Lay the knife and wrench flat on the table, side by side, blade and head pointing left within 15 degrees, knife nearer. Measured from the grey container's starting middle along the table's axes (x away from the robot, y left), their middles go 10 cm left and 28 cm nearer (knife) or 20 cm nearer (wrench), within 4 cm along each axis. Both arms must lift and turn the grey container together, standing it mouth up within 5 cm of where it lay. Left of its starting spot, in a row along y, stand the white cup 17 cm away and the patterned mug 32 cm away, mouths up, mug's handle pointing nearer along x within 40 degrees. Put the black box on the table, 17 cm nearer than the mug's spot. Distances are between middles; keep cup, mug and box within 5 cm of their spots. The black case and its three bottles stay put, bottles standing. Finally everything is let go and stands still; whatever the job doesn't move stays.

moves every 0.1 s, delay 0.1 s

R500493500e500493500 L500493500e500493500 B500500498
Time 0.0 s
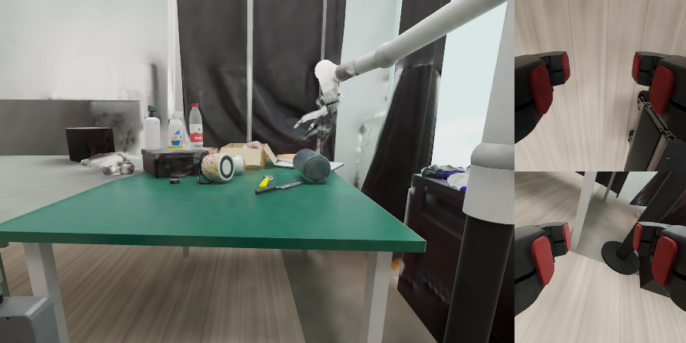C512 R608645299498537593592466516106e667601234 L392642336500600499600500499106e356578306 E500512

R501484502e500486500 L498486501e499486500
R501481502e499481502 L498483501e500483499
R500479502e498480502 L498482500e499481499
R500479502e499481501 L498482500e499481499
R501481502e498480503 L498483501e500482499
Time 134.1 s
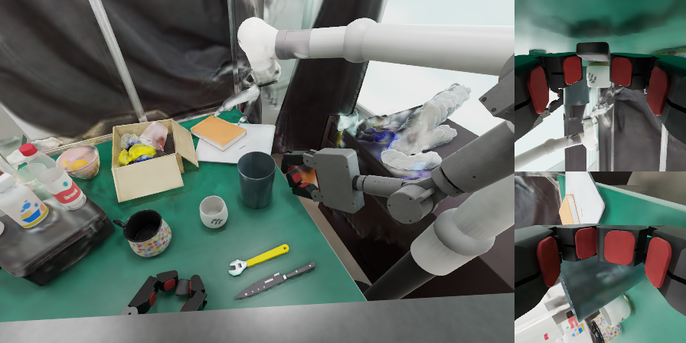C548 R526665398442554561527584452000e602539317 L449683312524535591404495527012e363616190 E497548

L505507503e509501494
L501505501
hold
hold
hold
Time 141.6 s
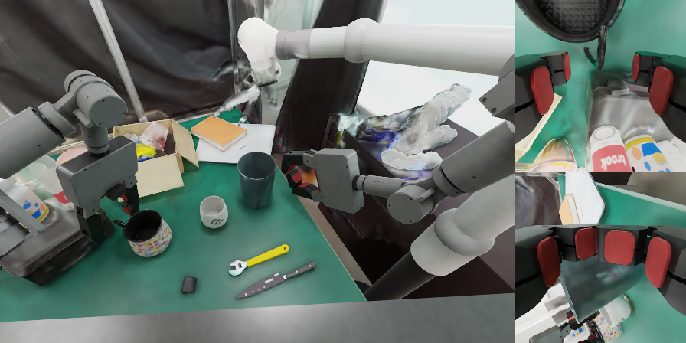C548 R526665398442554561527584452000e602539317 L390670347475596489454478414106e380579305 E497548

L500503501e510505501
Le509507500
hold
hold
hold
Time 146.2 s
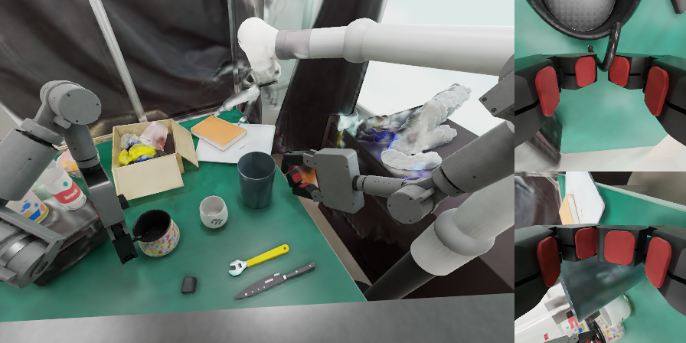C548 R526665398442554561527584452000e602539317 L407673325502596472564477427003e383595298 E497548

L528501494500474500498
L529501496500474500498
L531501498500474499498
L531501500500474499498e501510494
L529500502500476500498e498506495
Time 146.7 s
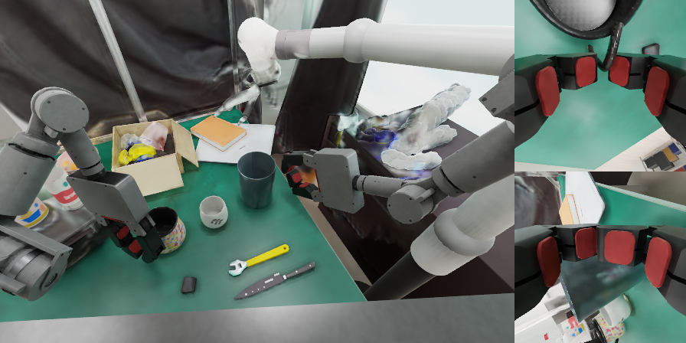C548 R526665398442554561527584452000e602539317 L422673323516596476591477466003e386601295 E497548

L527500504500479500498
L522501504500482500498
L518501504500486500498
L512501503500491500498e496500499
L508500502500495500498e491497501
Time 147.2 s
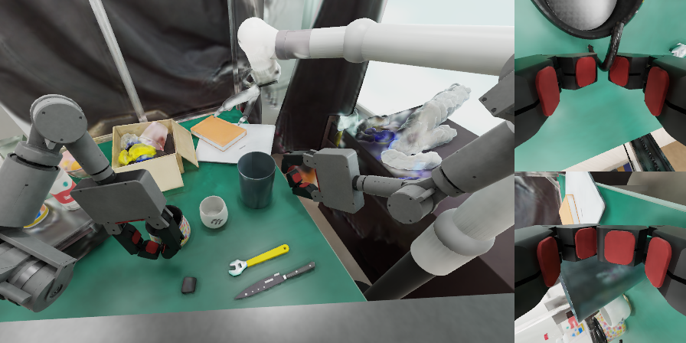C548 R526665398442554561527584452000e602539317 L434673325522596482597477498003e388605293 E497548

L503500501
hold
hold
hold
R500501500499501500540 L501500500500500499540
R500500500499501500540 L500500500500500500540
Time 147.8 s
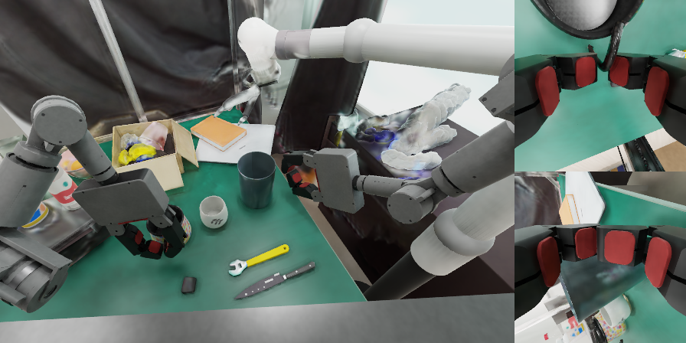C548 R526665398442554561527583452005e602539317 L435673325523596483597477501012e386604293 E497548

R499500500500500500540 L500500500500500500540
R499500500500500500540 L500501501500500500540
R500501500500500500540 L500501500500500500540
R500500500500500500532 L500500500500499500527
R500500500500500500517 L500500500500499500512
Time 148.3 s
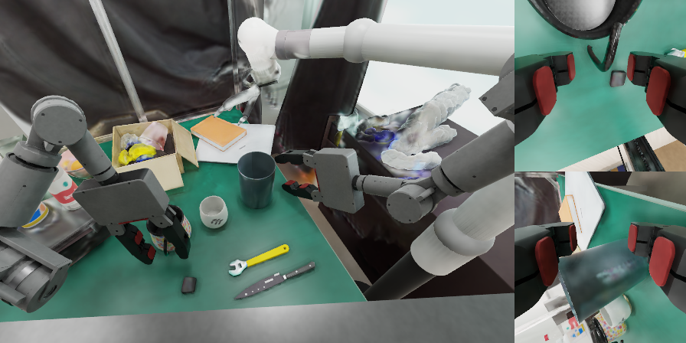C548 R526665398442554561527583452096e602538317 L435673325523596483597477501098e386604293 E497548

R500500500500500500505
hold
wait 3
L500500499
L499497497
L497494495e489496501
